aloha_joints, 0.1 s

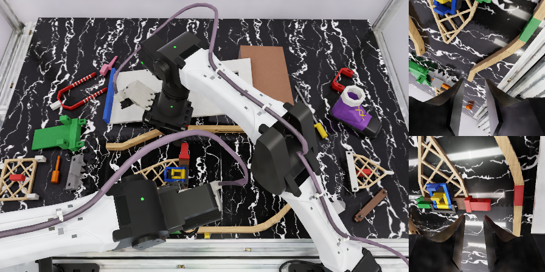R joints 43 144 139 -81 -20 -36, 314 45 74, -18 28 -94, 96 -14 -23, 23. L joints -73 87 63 -60 -22 4, 137 97 107, 39 3 -92, -89 -24 -39, 27. Camera -10 -11 724, 45 -1 -89, 0 -100 1
[-1.278, 1.521, 1.092, -1.053, -0.386, 0.069, 0.31, 0.753, 2.515, 2.430, -1.421, -0.345, -0.633, 0.27]

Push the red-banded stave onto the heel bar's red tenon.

[-1.312, 1.522, 1.101, -1.054, -0.353, 0.502, 0.32, 0.742, 2.718, 2.774, -1.467, -0.438, -1.097, 0.26]
